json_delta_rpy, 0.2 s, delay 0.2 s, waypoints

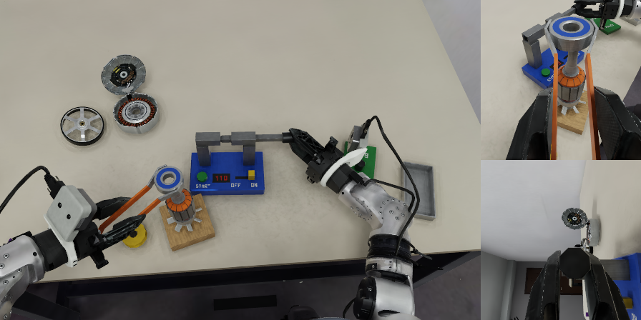R 409 -158 103, 89 46 0, 0 0 -100, 19. L 303 130 173, 40 -83 -38, -90 -44 1, 30. Camera 60 31 687, 48 -12 -87, -25 -97 0

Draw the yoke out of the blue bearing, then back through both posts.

{"right": {"position": {"x": 0.8, "y": 3.4, "z": 0.2}, "rotation": {"roll": -0.5, "pitch": 0.4, "yaw": 0.9}, "grip": 0.18}, "left": {"position": {"x": -2.6, "y": -4.0, "z": -1.0}, "rotation": {"roll": -1.0, "pitch": -0.6, "yaw": -0.6}, "grip": 0.00}}
